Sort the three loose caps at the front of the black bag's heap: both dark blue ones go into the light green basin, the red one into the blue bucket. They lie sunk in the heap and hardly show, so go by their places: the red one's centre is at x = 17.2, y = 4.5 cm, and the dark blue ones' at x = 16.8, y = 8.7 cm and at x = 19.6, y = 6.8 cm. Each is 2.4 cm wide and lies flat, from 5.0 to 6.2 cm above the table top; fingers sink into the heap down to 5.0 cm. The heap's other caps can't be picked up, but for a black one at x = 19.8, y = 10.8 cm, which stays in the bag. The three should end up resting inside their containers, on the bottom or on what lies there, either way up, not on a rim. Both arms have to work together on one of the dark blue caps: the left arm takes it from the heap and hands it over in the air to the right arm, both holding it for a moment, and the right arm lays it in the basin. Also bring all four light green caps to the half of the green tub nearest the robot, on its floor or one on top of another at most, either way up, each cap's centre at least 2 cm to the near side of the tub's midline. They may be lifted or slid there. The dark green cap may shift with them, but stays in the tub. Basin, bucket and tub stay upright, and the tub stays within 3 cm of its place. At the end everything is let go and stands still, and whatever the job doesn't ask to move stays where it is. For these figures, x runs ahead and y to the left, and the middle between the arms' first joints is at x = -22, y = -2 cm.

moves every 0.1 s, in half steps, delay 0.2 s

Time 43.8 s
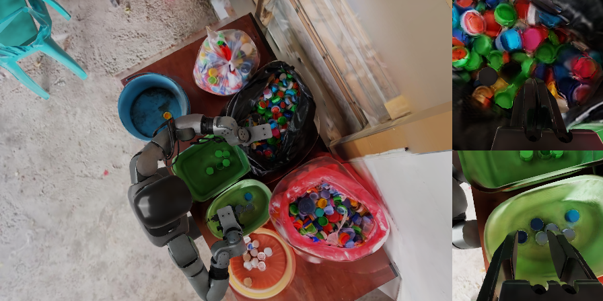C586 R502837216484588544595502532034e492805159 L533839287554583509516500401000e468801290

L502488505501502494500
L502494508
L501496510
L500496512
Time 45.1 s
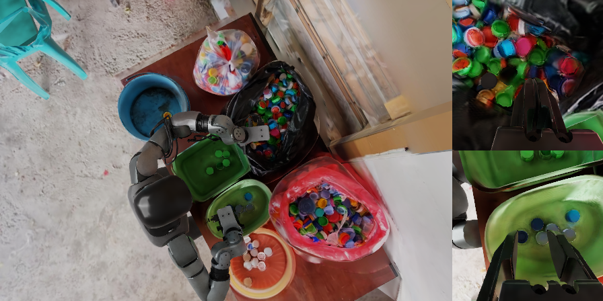C586 R502837216483588544595502532034e492803158 L532835285560580504509499400000e466801292

L502498508
L504512509501488507527
L505528512498480515527
L505538512497474521540
L502538513497476521525
L500524512499482513513
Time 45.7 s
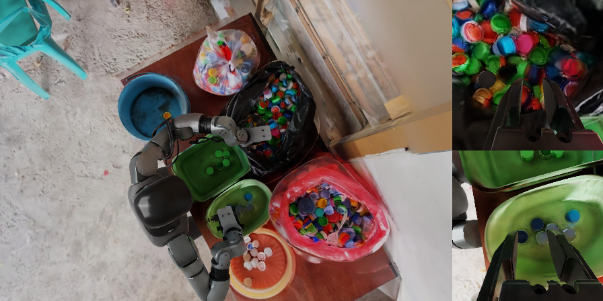C586 R502837216483588544595502532034e492803158 L533838285555583507515499401029e468801290

L499510513502490505500
L501500510
L502498505
L502498505
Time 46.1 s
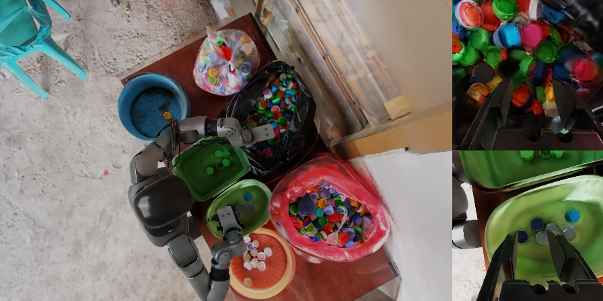C586 R502837216483588544595502532034e492803158 L533842286547587511523499403047e471801287

L503498504
L503498504
L503498504
L503498504
L502498505
L502498505
L502498505
L502498505
L502518505
L500538504
L500548504
L499544502
L501522503502500501460
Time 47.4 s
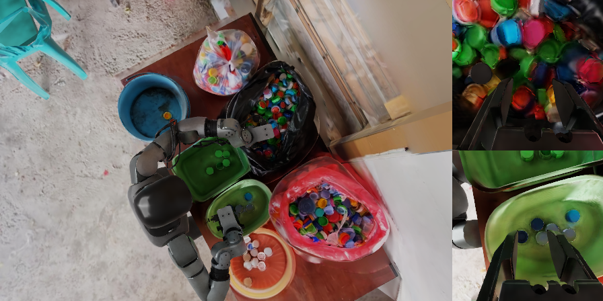C586 R502837216483588544595502532034e492803158 L533846286548587511524499403047e471802287

L501508503502500501460
L499502502502500501466
L499502502502500501478
L500502500500500500478
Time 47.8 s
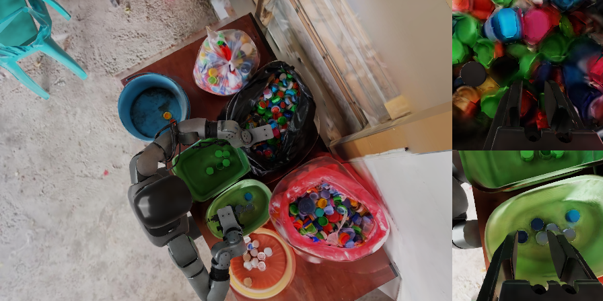C586 R502837216483588544595502532034e492803158 L533850287548587511524499403023e470803286

L500502500500500500478
L500480500
L498460499501502498490
L498432495502514488490
L499416493504524477490
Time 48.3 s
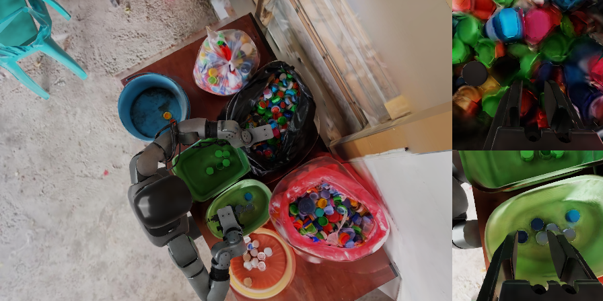C586 R502837216483588544595502532034e492803158 L533849287547587512524500403023e470803287

L499430493504524477490
L498456487501520482490
L500480488499512490490
L500490496498504495490
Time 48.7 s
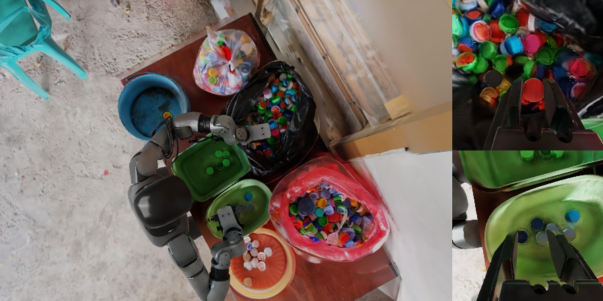C586 R502837216483588544595502532034e492803158 L532837287557582509514501401023e467801291

L503496499
hold
hold
hold
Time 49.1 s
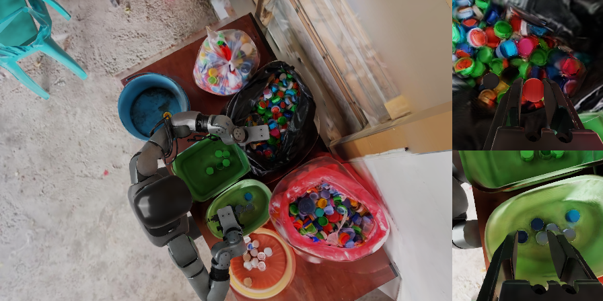C586 R502837216483588544595502532034e492803158 L532835286560580506510500400023e464801293

L478488511500502496490
L454478520499506493490
L417460530500512488490
Re506484494 L399446529499516486490
Re506480494 L384436532499520481490
L384430527498522478490
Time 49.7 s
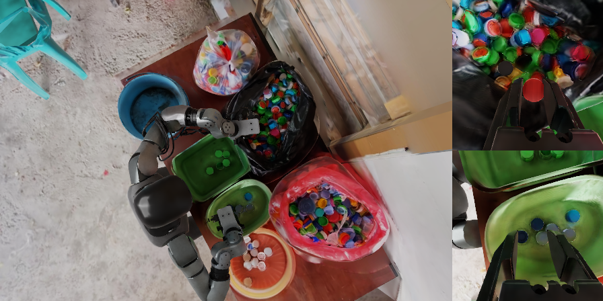C586 R502837216483588544595502532034e492803158 L522832292562578506509500400023e454801297

L385430530500520479490e354460503
L389426535500516479490e361462482
R499498522502488501500 L390432546503506483490
R498496545503476502500 L386436558507496488490
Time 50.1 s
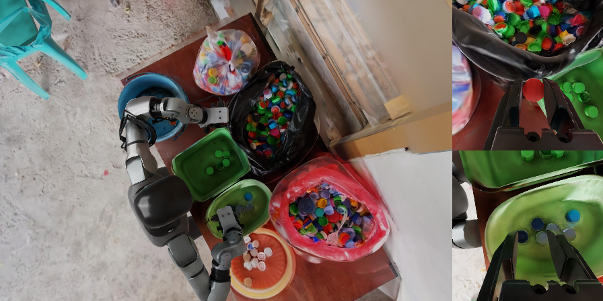C586 R502837216483588544595502532034e494801158 L499825298567574496499496400023e429796301

R489498577507458508500 L382448565510486494490
R481504592507448513500 L372466570511478504490
R477506604505440516500e577500600 L364482571510476510490
R478510605503438515500e565496609 L364488568508476514490e422470438
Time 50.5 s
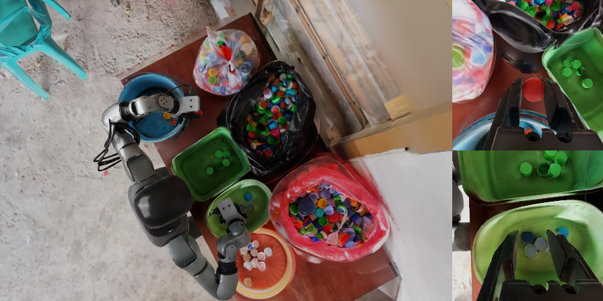C586 R503834226477586546588498547034e502801165 L478820305569572496501494400023e411796294

R476518608500440512500 L375518556509484521490
R476526613498440508500 L386548544508490527490
R480546606488456489500 L416592520505502537490
R488566596481470473500 L436624501499508543490
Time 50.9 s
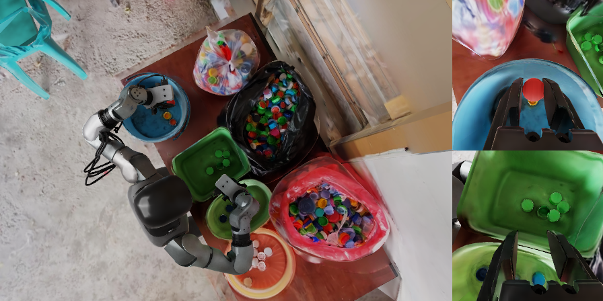C586 R499835247455581537565501576034e513801186 L455822315561579505513496401023e399793284

R486582579473488458500e484484624 L454636488496512544490
R491588570471498449500e467484621 L456636485496510541490
R496576548474506456500 L467620486496508528490
R502562538481506464500 L474608490497504519490
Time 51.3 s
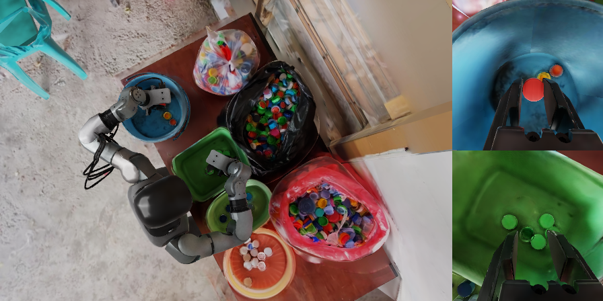C586 R494845264461590520550503587034e512802209 L446840315544590504510499400023e397793282

R513530521490506476500 L478584495499500511490
R513508514497502485500 L478568495497500510490
R512496507500500491500 L478540495498498508490
R504492509503498495500 L481522497498500508490
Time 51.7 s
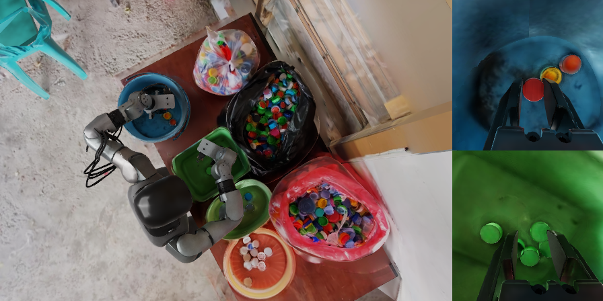C586 R493855269477597510552504585034e506801221 L444856314537593502507499400023e399797283

R502492508 L482512495499498506490
R501492510 L482510495499498506490
R501492510 L482510495499498506490
R500492509 L482508492496500507490
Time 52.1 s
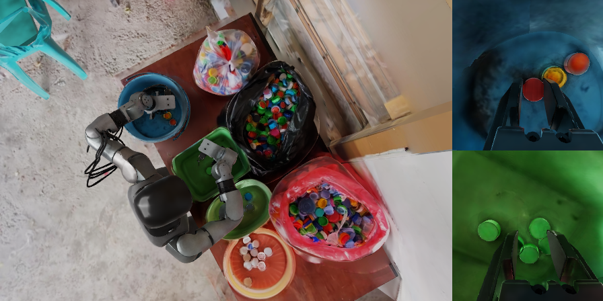C586 R494856269478597509553504585034e506801221 L444859315537593502507500400023e399799283

R500492509 L482508492496500507490
R500492509 L483508493496500507490
R500492509 L482510495499500506490
R500492509 L481510494497498505490
R500492509 L482508495497498505490
R501492507 L482508492496498507490
R500494504 L482508492496498507490
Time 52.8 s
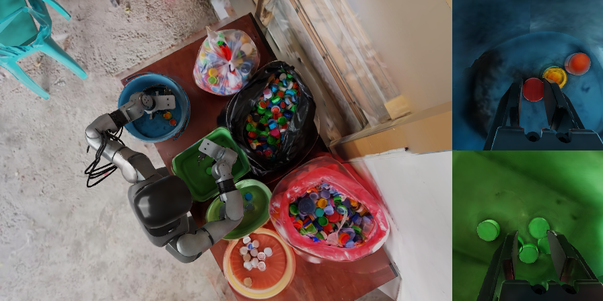C586 R494855269479597510553503585034e506801221 L444859315537593503507500400023e399799283

R498496503 L481508494498498508490
L482508495498498508490
L481508494496500507490
L482508492496500507490
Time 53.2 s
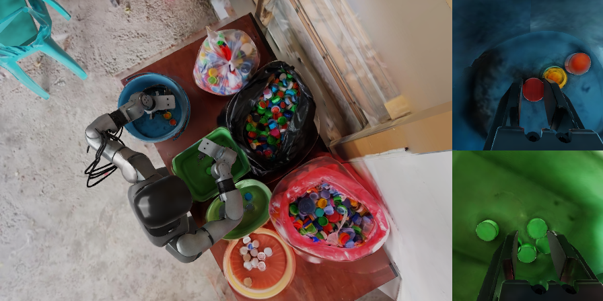C586 R494855270479597510552502585034e506801222 L444859315537593503507500400023e399799283

L483508493497500505490
L483508493497498505490
L483508493499498506490
L482508492496498507490
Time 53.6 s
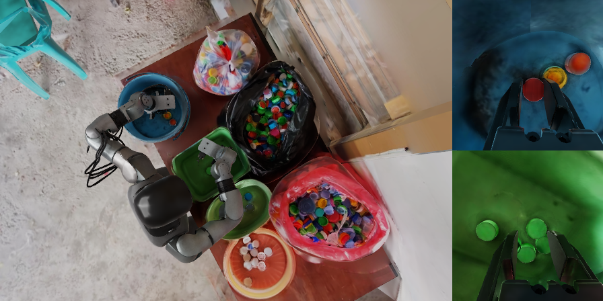C586 R494855270479597510552502585034e506801222 L444859315537593503507500400023e399799283

L482508492496500507490
L482508492496500507490
L481508494496498507490
R505514503 L482508495497498505514
R510530506 L481508494496498507513
R515540506 L481508494496498507511
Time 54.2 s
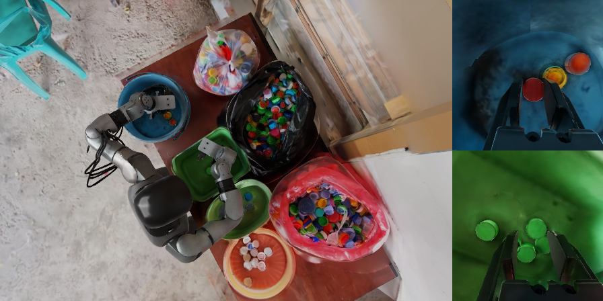C586 R494855270480597510552502585034e506801222 L444859315537593503507500400024e399799283

R512544502 L480510491496498507500
R509538500 L480480491496498507500
R506534497 L480448491497496505500
R503520495498500499466 L480406498501484489506
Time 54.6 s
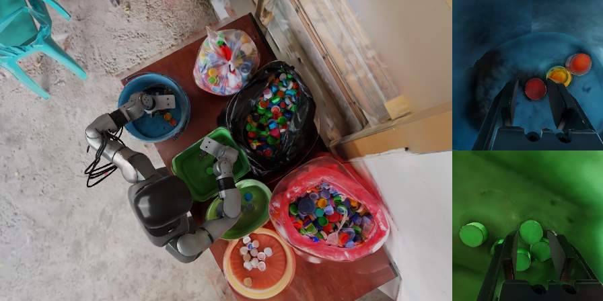C586 R495860272479597511552501585034e504803223 L444859315537593503507500400034e399798283

R502514492498500499466 L485378506507472472506
R500514488496502500477 L488370514510466457516
R501514489496502500477 L496370520513470452513
R501516489496502500477 L523380529509498455528
